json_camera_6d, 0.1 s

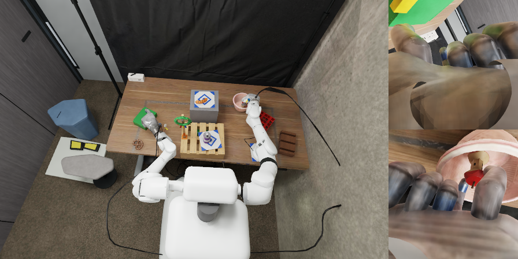R 393 -208 1595, -20 31 93, -68 64 -35, 34, tips -48 -148 219, -51 -203 220, -19 -163 136, 2 -167 131, 22 -172 125. L -323 -95 1489, -38 -13 91, -64 -68 -36, 57, tips -47 131 216, -50 209 218, -11 152 137, 10 155 132, 31 158 127. Camera 1379, 1 -48 -88
{"right": {"position": [0.393, -0.208, 1.595], "rotation": [0.704, 0.705, -0.084, -0.683, 0.639, -0.353], "gripper": 0.034, "thumb": [-0.048, -0.148, 0.219], "index": [-0.051, -0.203, 0.220], "middle": [-0.019, -0.163, 0.136], "ring": [0.002, -0.167, 0.131], "little": [0.022, -0.172, 0.125]}, "left": {"position": [-0.323, -0.095, 1.489], "rotation": [-0.666, 0.725, -0.175, -0.640, -0.676, -0.364], "gripper": 0.057, "thumb": [-0.047, 0.131, 0.216], "index": [-0.050, 0.209, 0.218], "middle": [-0.011, 0.152, 0.137], "ring": [0.010, 0.155, 0.132], "little": [0.031, 0.158, 0.127]}}

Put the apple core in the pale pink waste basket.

{"right": {"position": [0.392, -0.208, 1.595], "rotation": [0.704, 0.705, -0.084, -0.683, 0.639, -0.353], "gripper": 0.054, "thumb": [-0.048, -0.148, 0.219], "index": [-0.051, -0.203, 0.220], "middle": [-0.019, -0.163, 0.136], "ring": [0.002, -0.167, 0.131], "little": [0.022, -0.172, 0.125]}, "left": {"position": [-0.323, -0.095, 1.489], "rotation": [-0.667, 0.725, -0.175, -0.640, -0.677, -0.365], "gripper": 0.059, "thumb": [-0.047, 0.131, 0.216], "index": [-0.050, 0.209, 0.218], "middle": [-0.011, 0.152, 0.137], "ring": [0.010, 0.155, 0.132], "little": [0.031, 0.158, 0.127]}}
